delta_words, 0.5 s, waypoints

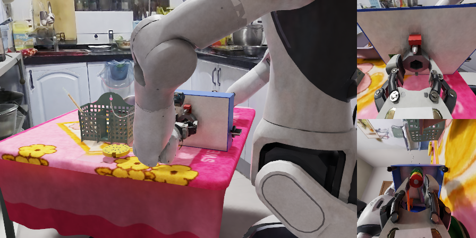R 22 309 1173, -71 -7 -70, -2 100 -8, 34. L 27 306 1024, 37 0 93, 93 0 -37, 61. Camera 395, 0 28 96, 100 0 0

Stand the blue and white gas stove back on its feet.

R left 7 near 18 tipaway 0 close 34 L right 0 close 41
